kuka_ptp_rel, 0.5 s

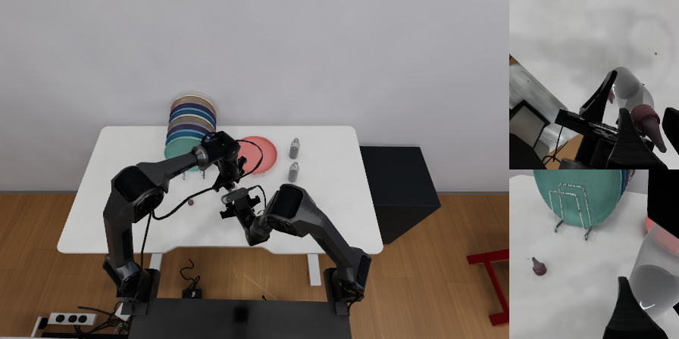R joints 64 130 -47 44 -57 -10, 294 36 104, 80 39 -46, 44 -90 0, 38. L joints -43 115 -89 3 67 -96, 297 36 191, 0 -1 -100, 78 -62 1, 34. Camera -152 -47 1011, 53 1 -85, 0 -100 -1

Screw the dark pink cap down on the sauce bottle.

R: PTP_REL {A1 -0.07, A2 0.01, A3 0.00, A4 0.03, A5 0.00, A6 0.01}
R: GRIP(0.0)
L: PTP_REL {A1 -0.07, A2 0.02, A3 0.69, A4 0.02, A5 -0.72, A6 0.24}
L: GRIP(10.1)
